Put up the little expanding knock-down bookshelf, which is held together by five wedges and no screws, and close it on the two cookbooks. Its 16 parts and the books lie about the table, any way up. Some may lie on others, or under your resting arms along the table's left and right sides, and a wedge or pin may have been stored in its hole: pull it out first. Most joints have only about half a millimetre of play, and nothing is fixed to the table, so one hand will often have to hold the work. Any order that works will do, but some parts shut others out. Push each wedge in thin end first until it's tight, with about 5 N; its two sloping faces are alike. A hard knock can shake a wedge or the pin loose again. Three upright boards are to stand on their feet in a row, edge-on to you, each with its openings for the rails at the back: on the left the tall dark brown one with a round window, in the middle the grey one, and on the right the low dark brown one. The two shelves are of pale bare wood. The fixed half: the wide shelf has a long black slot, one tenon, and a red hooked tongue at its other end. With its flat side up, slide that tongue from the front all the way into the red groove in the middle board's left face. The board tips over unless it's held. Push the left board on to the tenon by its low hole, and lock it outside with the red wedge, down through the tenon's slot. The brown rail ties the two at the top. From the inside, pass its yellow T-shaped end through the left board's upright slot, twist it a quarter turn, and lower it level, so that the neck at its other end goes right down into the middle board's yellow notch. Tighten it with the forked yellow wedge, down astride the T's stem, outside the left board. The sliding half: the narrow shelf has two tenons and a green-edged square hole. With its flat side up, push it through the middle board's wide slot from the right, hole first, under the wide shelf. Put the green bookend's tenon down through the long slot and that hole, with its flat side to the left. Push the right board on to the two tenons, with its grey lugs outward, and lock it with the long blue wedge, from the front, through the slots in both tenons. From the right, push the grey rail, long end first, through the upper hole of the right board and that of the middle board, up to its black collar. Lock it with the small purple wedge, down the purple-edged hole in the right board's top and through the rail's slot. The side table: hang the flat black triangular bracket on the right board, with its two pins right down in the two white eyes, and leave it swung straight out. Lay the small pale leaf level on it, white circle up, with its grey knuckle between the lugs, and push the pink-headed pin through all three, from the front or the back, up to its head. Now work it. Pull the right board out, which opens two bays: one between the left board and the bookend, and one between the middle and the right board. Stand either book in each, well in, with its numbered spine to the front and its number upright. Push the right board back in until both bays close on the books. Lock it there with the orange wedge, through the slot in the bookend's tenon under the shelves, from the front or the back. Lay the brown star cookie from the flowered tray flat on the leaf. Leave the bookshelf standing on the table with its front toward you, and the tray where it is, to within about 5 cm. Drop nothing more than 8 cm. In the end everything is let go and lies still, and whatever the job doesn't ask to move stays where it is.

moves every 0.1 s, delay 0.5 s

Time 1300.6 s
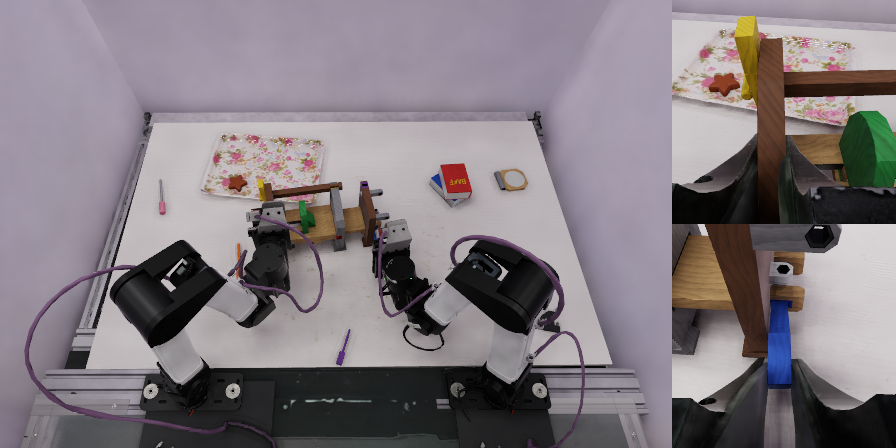C559 R527730378478525594597501522014 L466707385486498599599499514014

R500488510504502503490 L521508496497512502490
R499490509503502502490 L517507497498510502490
R499492507503502502490 L513505498498507501490
R499494506502502501490 L510504499499506501490
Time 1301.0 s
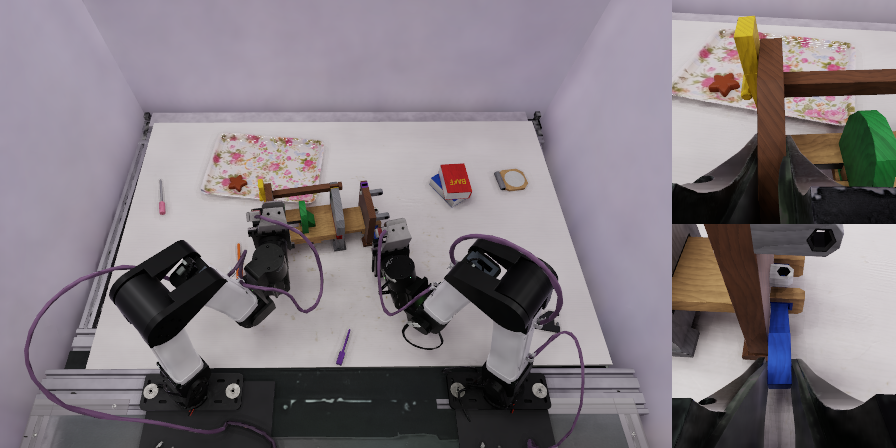C559 R526730378478525594597501522014 L466707385486498599599500514014

R500495504 L508503499499504501490
R500495504 L508503499499504501490
R500497502501502500490 L505502500499502500490
R500500501500501499490 L502501500500501500490
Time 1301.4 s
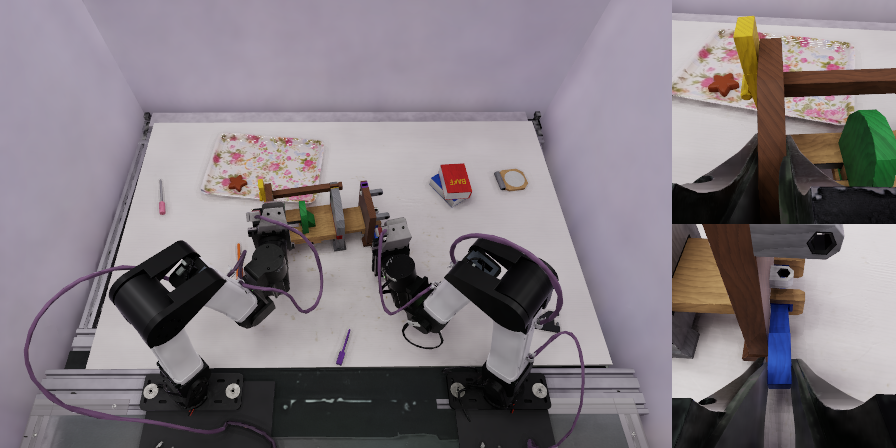C559 R526730379478525594597501523014 L466707385487498599599500513014

R500502499 L499500501500499500490
R500502499
hold
hold
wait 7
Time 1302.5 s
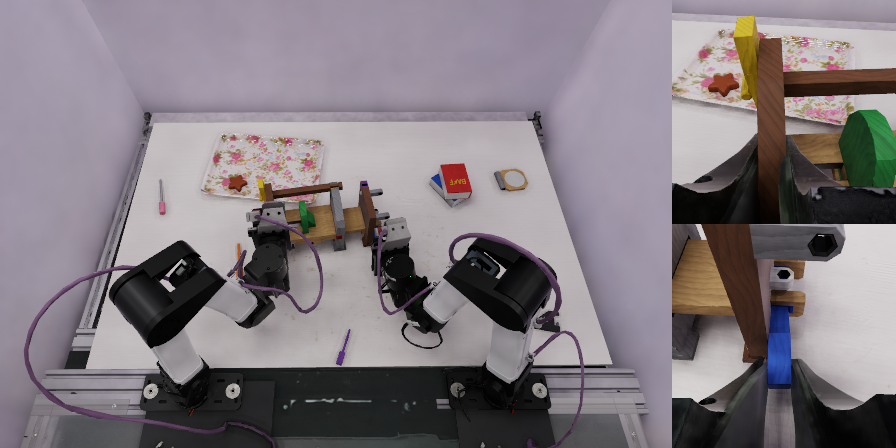C559 R526730379478524594598501522014 L466707385487498599599500513014

hold
hold
R501499502500500500490 L503501500500501500490
R501496504501499501490 L506502500499503500490
